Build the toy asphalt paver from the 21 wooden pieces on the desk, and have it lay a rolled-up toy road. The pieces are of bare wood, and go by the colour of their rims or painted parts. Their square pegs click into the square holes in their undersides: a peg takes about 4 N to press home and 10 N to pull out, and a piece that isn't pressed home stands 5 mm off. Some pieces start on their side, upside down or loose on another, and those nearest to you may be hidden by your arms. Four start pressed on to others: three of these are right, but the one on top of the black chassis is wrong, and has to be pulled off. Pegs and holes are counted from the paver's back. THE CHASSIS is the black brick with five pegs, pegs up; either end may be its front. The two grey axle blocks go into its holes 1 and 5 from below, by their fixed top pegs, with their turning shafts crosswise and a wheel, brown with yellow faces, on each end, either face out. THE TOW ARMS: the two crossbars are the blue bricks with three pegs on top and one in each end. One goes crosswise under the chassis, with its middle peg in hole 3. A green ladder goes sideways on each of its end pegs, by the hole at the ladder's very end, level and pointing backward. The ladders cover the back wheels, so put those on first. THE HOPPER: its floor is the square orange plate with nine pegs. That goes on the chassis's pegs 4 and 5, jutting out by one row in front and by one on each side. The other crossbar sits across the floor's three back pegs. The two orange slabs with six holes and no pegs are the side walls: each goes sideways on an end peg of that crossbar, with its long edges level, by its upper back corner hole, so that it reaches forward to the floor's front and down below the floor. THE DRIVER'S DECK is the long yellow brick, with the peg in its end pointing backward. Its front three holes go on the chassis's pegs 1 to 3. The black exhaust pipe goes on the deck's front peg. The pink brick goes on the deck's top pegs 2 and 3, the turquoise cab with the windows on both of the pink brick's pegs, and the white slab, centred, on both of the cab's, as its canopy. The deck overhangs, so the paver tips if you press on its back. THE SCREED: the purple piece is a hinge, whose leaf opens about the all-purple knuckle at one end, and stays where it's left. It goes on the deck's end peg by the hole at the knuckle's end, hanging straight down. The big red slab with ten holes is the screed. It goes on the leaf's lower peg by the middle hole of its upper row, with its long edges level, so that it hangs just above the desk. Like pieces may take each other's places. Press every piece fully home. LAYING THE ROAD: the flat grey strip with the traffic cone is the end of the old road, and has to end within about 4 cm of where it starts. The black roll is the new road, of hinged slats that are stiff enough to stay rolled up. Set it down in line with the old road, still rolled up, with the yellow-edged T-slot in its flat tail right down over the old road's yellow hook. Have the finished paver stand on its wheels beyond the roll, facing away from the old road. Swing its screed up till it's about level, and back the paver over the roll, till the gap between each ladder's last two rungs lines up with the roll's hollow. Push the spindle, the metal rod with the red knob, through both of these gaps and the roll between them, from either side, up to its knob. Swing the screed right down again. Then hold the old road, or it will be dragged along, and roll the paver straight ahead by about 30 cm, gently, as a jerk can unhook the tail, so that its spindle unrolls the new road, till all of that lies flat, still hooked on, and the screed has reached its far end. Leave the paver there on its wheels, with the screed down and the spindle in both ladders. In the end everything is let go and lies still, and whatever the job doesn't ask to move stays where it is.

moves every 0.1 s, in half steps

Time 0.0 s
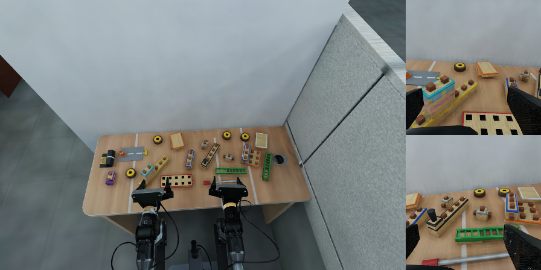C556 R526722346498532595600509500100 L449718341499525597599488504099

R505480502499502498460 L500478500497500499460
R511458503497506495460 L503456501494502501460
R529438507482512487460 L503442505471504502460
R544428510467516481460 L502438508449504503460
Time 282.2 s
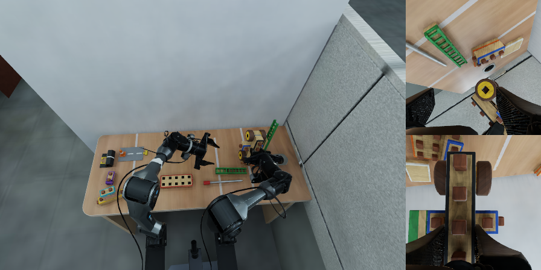C556 R557704370482552584402484488031 L513715370575565509528456586073

R618474479493526488490 L519556476573602542500
R596480484494522489490 L516554480570604541500
R559492491495514496490 L514552483568608538500
R531498494497508499490 L513550486565608535500
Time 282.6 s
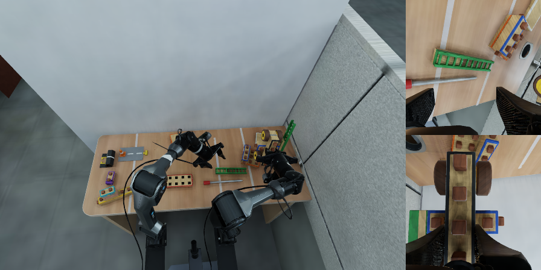C556 R572700367495555584400491500031 L517724366560580497575444535073

R517502498 L511548492562610535500
R513502500 L509546495561612533500
R513502500 L507542501558614532500
R513502500 L509538504556616531500
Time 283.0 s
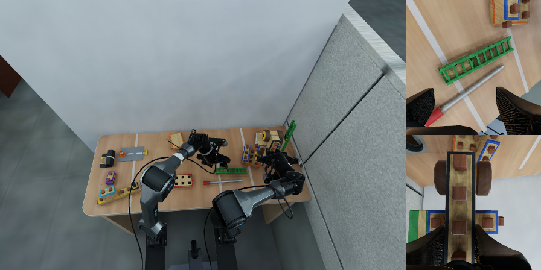C556 R573700367496555583400491501031 L520734365540592493583461459073

R512502500 L512534509552616533500
R509500500 L511530512549618532500
R506500499 L513526516548618533500
R504500500 L515522519546618534500
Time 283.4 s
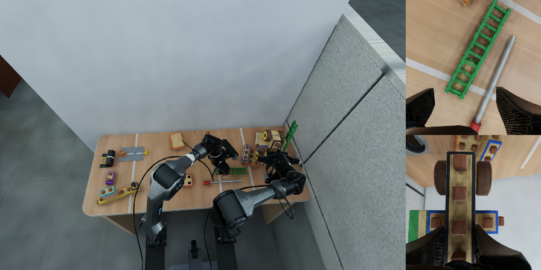C556 R574701366496555583400490502031 L522739366522597497549486414073

L515516519537598530500
L514508517529580525500
L508500514518548516500
L503494510511524508500
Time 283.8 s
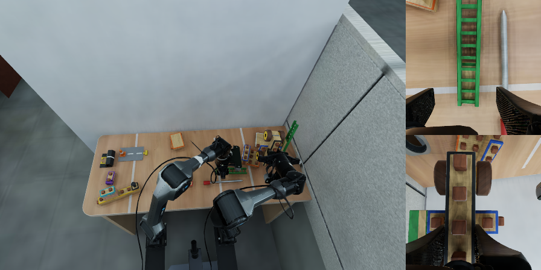C556 R575701366497555583400491502031 L525743367509599505504504400073

L502492508506508503500
L501492506
L503492505
L503492505
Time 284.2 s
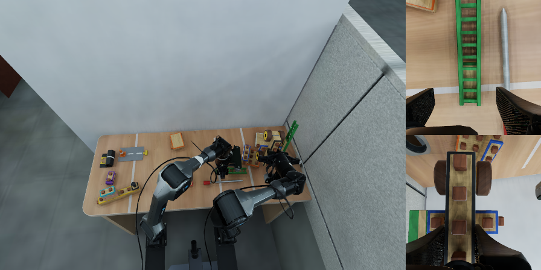C556 R575701366497555583400491502031 L525742368508599506501506400073

L502492504
L501496502
hold
hold
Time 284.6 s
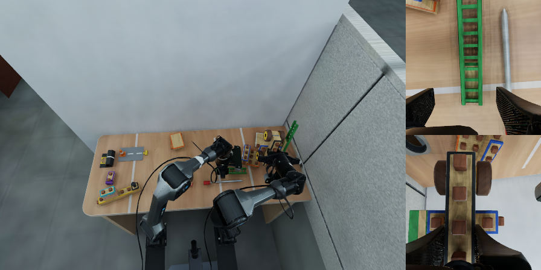C556 R575701366497555583400491502031 L525742368508599507500507400073

hold
L499506498496500502494
L498516496492500507494
L497532495489500513500
L495544491486500517500
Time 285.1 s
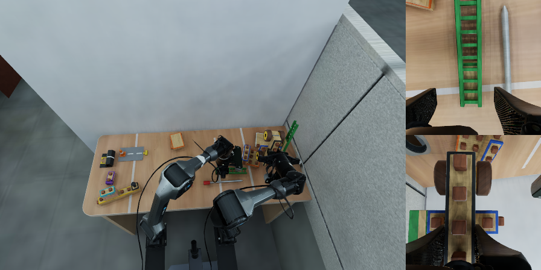C556 R575701366497555583400491502031 L525744368504600503500503400068

L495552491489500513500
L497554495493500508500
L499546498
L499538498
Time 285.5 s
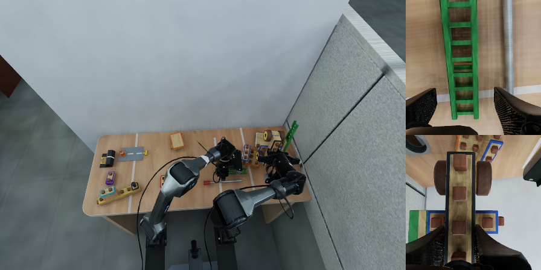C556 R575701366497555583400491502031 L524751367499600499499499400068

L499526498
L497518499
L497512499
L499510498
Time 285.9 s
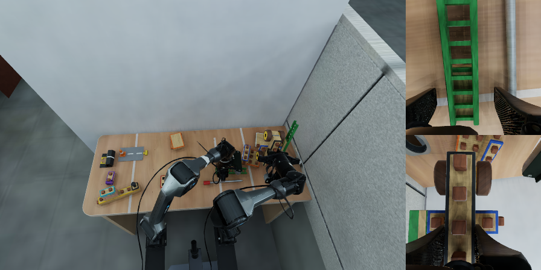C556 R575701366497555583400491502031 L524753367499600499499499400068

L497510499
L497510499
L497508499
L500504500
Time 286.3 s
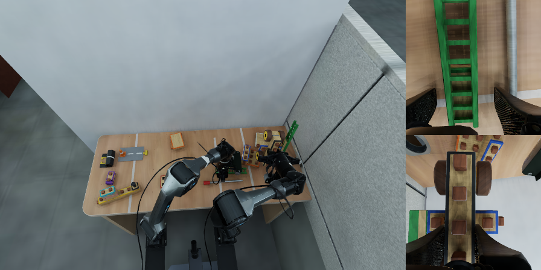C556 R575701366497555583400491502031 L524754366499600499499499400068

hold
hold
hold
hold
L500500500501500497460
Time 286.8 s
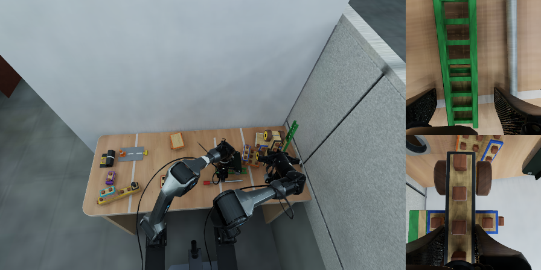C556 R575701366497555583400491502031 L524754366499600499499499400068

L500500500501500497460
L500500500500500500460
L500498500500500500465
L497498499500500500469
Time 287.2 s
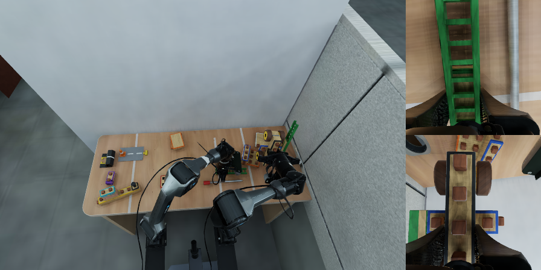C556 R575701366497555583400491502031 L524755367499600500499500400031

L500498500500500500470
L499498498500500500470
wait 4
L500476500501500497490
L500452500504500495490
L490416515508490473490
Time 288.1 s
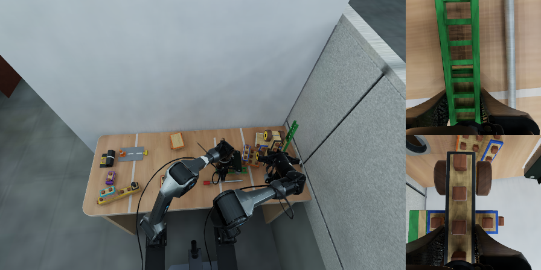C556 R575701366497555583400491502031 L524751367502600501500501400031

L479390528509478454490
L469380544510468435490
L469378556512464425490
R478508510500494504490 L469380556513464420490
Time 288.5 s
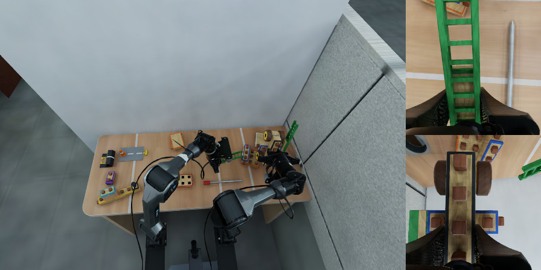C556 R575701367497555583400491502031 L517732372533594508518503402031

R457516521500490509490 L469378556513464420490
R417532540501480518490 L469376556513462420490
R388542554501474527490 L468372558513462420490
R371548561502472533490 L479386562513464423490
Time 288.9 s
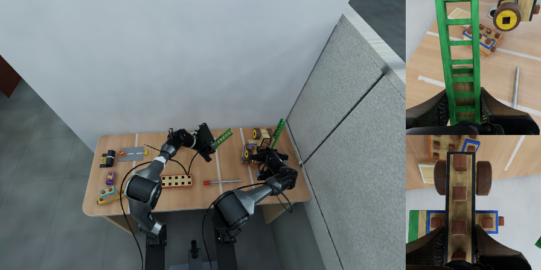C556 R562706373482555582402482491031 L511713380566571524539495408031

R368548563502472533490 L490398565513464427490
R368548563502472533490 L513446557510476451490
R370546562504470532490 L533488548506486474490
R391538550503474526490 L530506529503494489490
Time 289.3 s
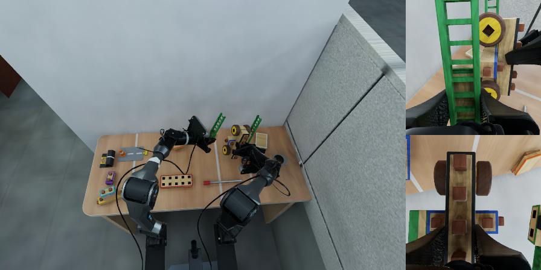C556 R541714384460549577409465475031 L512705388577552537548489413031

R410530540503480521490 L518510517
R446516522502488512490 L510500510
R473506508502494508490 L507498508
R488500500 L507498508
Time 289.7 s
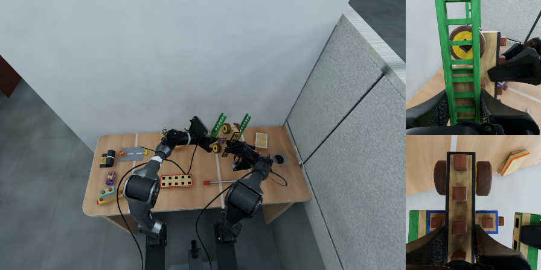C556 R533717388452546575413460470031 L513706389577551537549488414031

R491500496 L506498506
R491500496 L506498506
R491500496 L503496505
R491500496 L502496504
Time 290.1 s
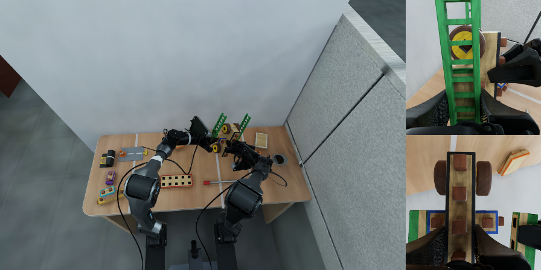C556 R532717388452546575414460470031 L513707390578551537549488414031

R494498497 L501496502
R494498497 L501496502
R495498498
R496498497
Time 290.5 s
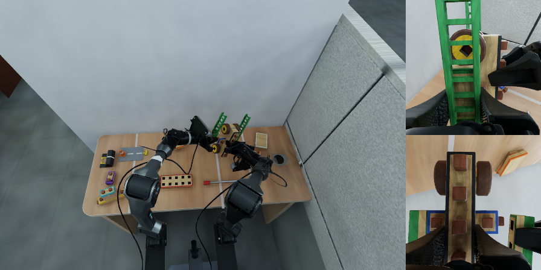C556 R532717388451545575414459469031 L514706390578550537549488414031

hold
hold
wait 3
L504504500501502502490
L509506500
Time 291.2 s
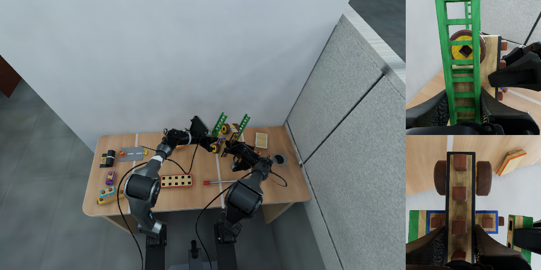C556 R531717387451545575414459469031 L514706390578550537549488414031

L507506501
L504506500
hold
hold
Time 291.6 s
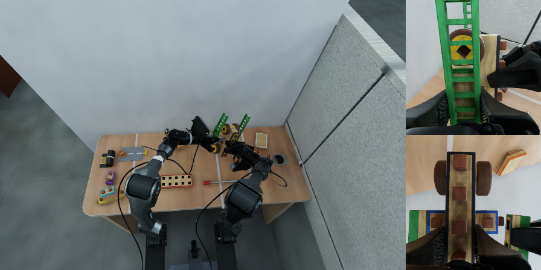C556 R531717387451545575414459469031 L515707390578551537549489413031

hold
L502502499499500503490
L504504500496500505490
L505504502
L506506503
L504506503
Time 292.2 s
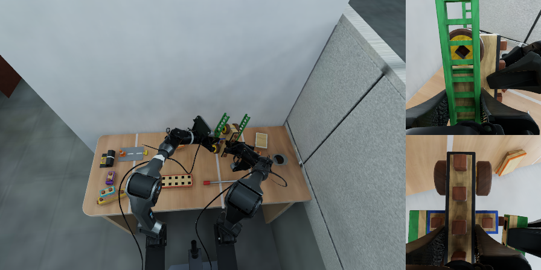C556 R531717387451545575414459469031 L516707390577552536548488413031

L504506503
L499506503
L497506504
L497506504
L496508505
L494510506
L492512507
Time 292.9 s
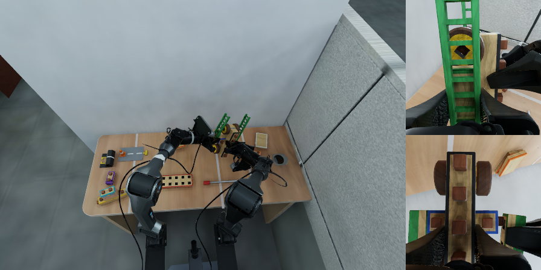C556 R532717387451545575414459469031 L516708390577552536548489413031

L492512507
L492514507
L492514507
L492514507
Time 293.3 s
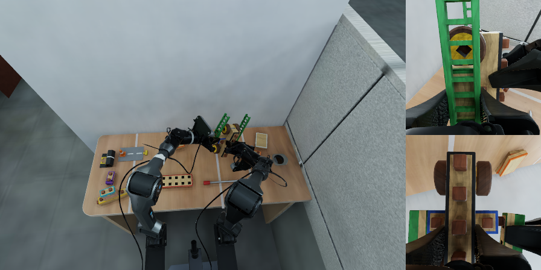C556 R532717387452545575414459469031 L516709391577552536548489413031

L493514504499502494490
L496510502500508487490
L497504499499510482490
L497502499498512480490
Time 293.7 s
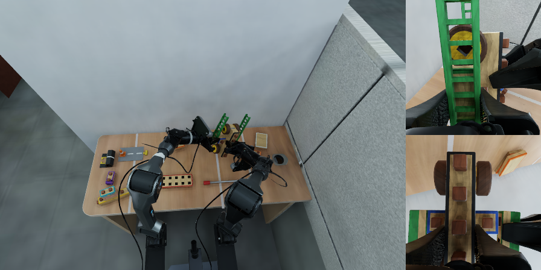C556 R532717387451545575414459469031 L516709391582547533544487411031

L496502500500506487490
L495502498500504491490
L495502498
L496502500
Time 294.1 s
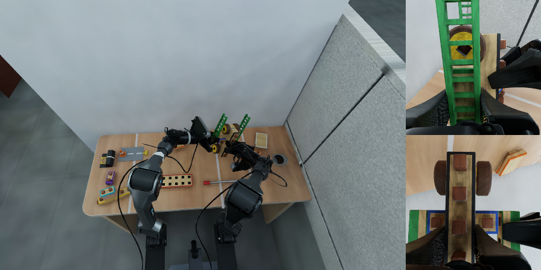C556 R532717387451545575414459469031 L516709391585543531540486410031

L496502500
L496502500
L496502500
L496502500
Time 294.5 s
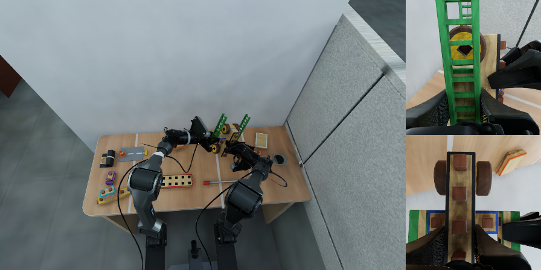C556 R532717387451545575414459469031 L516709391585543531540485410031

hold
L497504499
hold
hold
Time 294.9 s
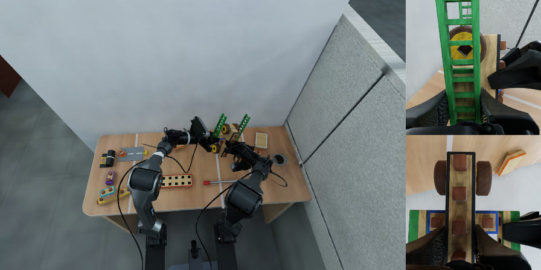C556 R531717387451545574414459469031 L516709391585542531540484410031

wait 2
R482494496502494504490 L509508500
R466486491504486507490 L517514498498502501490
R453480485505480509490 L520518496
R437472480505474513490 L522522495496502500490
R439474481505476513490 L521520493
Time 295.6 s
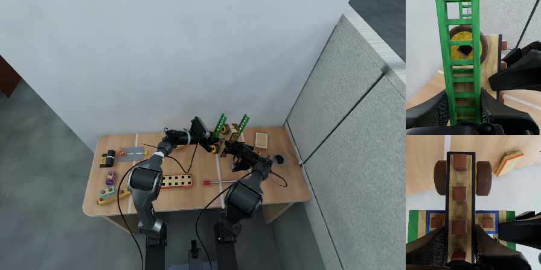C556 R531717387450545574415459467031 L516710392586542531540484410031

R447476481504478511490 L519518492
R447476481506478511490 L519518492
R445476482506478511490 L519518492
R459482488505484509490 L515514494
R472486490503488505490 L512512498496502502490
R478490494502492504490 L511510499497500504490
R484492495502494504490 L509508500
R489494497501496502490 L507508501
R495496498501498502490 L507506501
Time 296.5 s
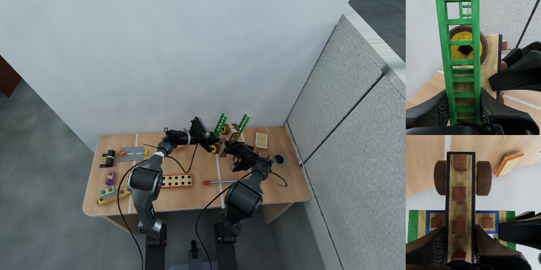C556 R531717387450545574415459467031 L516710391585542531541483410031

R498498501500500500490 L505504502499500503490
R504500503500502500490 L504502503
R509502504499504498490 L502502504
R509502504 L502502504502500504490
R509502504 L502502504
R507500505 L502502504
R507500505 L504502503
R507500505 L504502503
R507500505 L502502504
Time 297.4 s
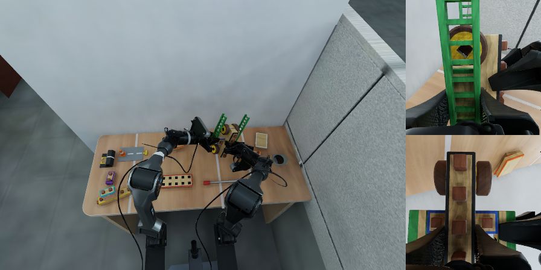C556 R531717387450545574415458468031 L516710391585542531541484410031

R506500503
R506500503
R505500504
R504498503
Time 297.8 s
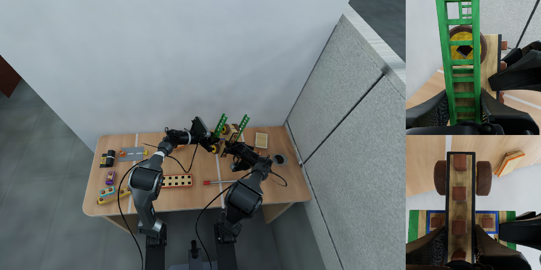C556 R531717387450546574415458469031 L517710392585543531541484410031

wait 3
L500500500500500500523
L500500500500500500523
L500500500500500500519
L503496496
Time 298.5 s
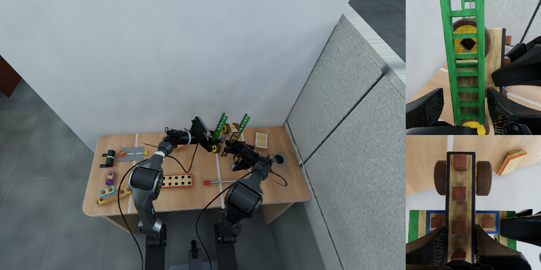C556 R532717388451546574414459469031 L516711393584544532542485410052

R499504498 L503494496
R499504498 L503494496
R497502499 L503494496
R496502497 L503494496
R496502497 L503494496
R497502499 L481484490
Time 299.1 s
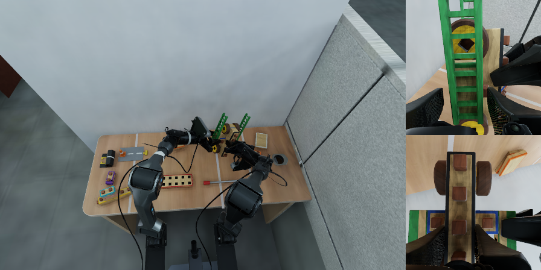C556 R532717388451546574414459469031 L516711392584544531541485410052

L459474483
L420472466495488503500
L389476451489476508500
R492508498498488488490 L372498440476458515500
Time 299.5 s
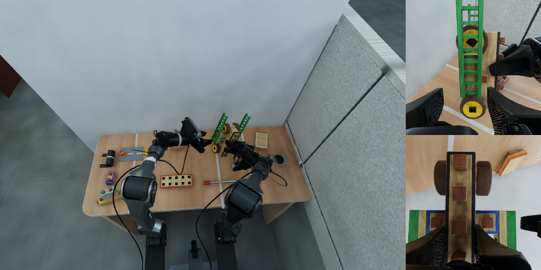C556 R532717388451546574414460468031 L503705387581545537549483414052

R489512497496474472490 L365514437469444519500
R483520498494450447490 L363528436466434521500
R478524498490432428490 L358532440465428524500
R477528495488422415490 L357532441468426524500
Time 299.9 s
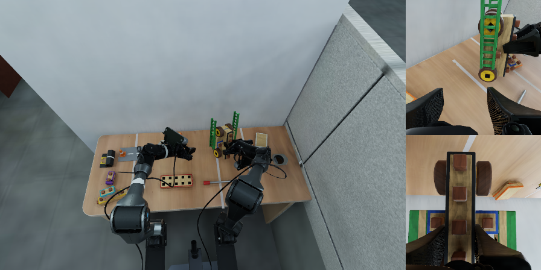C556 R529720387449563558418483446031 L482707375561561550575476439052

R477532492486420412490 L353530443468426524500
R480534493486420412490 L352530441469424526500
R485532497488422411490 L351528440468426524500
R490530499490422410490 L353528434466426525500
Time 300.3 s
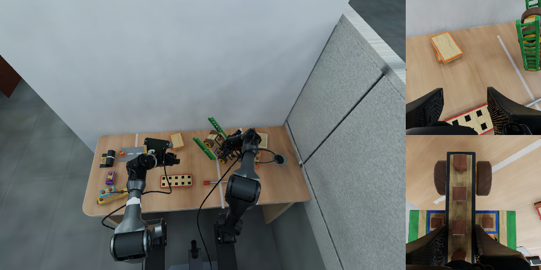C556 R525724386460586533446507416031 L462710367533575557594479473052

R492528502492422409490 L354530432465428524500
R496526505492422409490 L354528429467428523500
R495524507493422408490 L354524429468428524500
R497520511495422407490 L377518442473440522500
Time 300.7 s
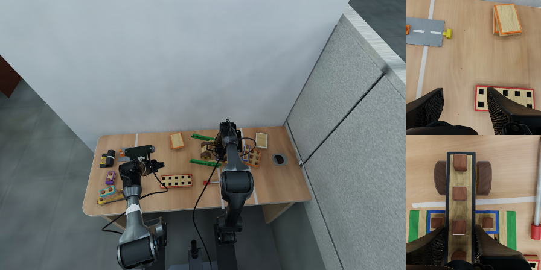C556 R521730384499599513503513401031 L437715354499589545598491519052

R496516514495420407490 L400510454480450518500
R502528517495444432490 L437500477491470512500
R506540519495470457490 L466498491498486508500
R510530518500490479490 L484498500500494504500
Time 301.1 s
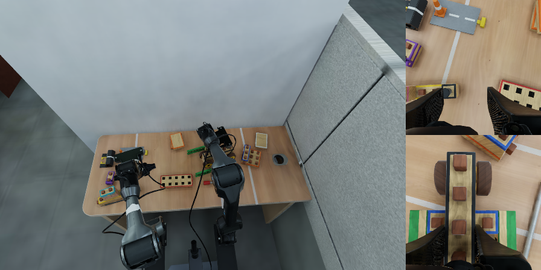C556 R519736384528596510534500406031 L429716349488592538594498535052

R510516515503496489490 L490498503
R508502514505496493490 L491498505
R507496517506496494490 L491498505
R507496517506496494490 L493498504
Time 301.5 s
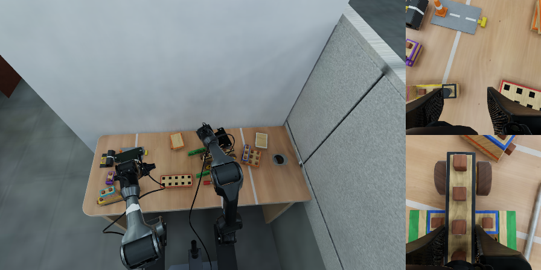C556 R520738384530595509534498406031 L428716349487592537593498536052

R507496517507496496490 L494498506
R506494515507496496490 L496498505
R501496511505496497490 L498498505
R500498504 L499498503
